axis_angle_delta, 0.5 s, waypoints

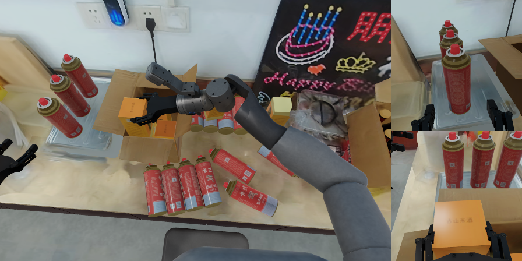R 472 256 296, 2 93 -36, 100 -2 0, 63. L 339 555 290, 97 -14 -20, -14 -99 0, 71. Camera 129 60 837, 47 3 -88, 7 -100 0

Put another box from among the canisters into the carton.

right position: -0.2 0.1 -0.1; rotation: -0.55 -0.63 0.55 0.1; gripper: 7.2
left gripper: 7.2
